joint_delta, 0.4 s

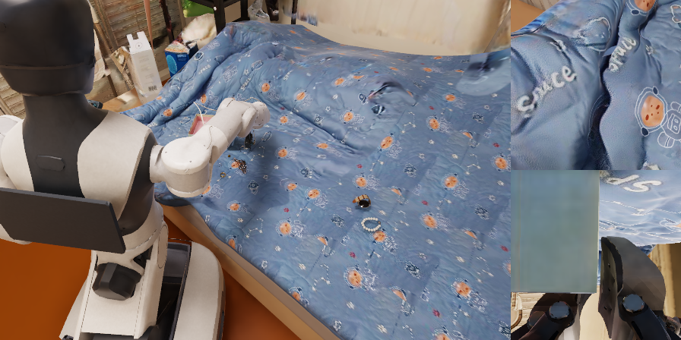R joints -6 -72 -80 -34 156 47 54, 542 -188 49, 7 72 -69, -100 4 -7, 2. L joints 113 -81 -89 -123 80 -2 -26, 451 242 189, 95 -13 -27, -13 -99 0, 126. Camera -482 -467 1012, 66 7 -75, 11 -99 0

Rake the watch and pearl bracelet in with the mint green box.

R496500501503498500501498
